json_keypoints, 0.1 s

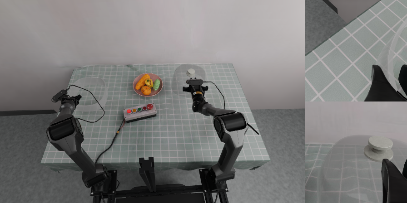R 510 -226 143, 99 -2 -15, -2 -100 1, 17. L 411 513 76, 49 43 -76, 72 -69 7, 24. Camera -107 10 884, 54 1 -84, -2 -100 -2
{"right": {"points": [391.7, -223.5, 161.2, 510.6, -206.9, 143.2, 510.1, -244.1, 143.5]}, "left": {"points": [352.9, 462.1, 167.0, 427.1, 497.9, 77.1, 395.7, 528.4, 74.0]}}

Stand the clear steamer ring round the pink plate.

{"right": {"points": [391.9, -223.4, 161.3, 510.8, -206.3, 143.3, 510.2, -244.2, 143.6]}, "left": {"points": [361.0, 467.8, 157.5, 435.2, 504.0, 67.7, 404.1, 534.2, 64.6]}}
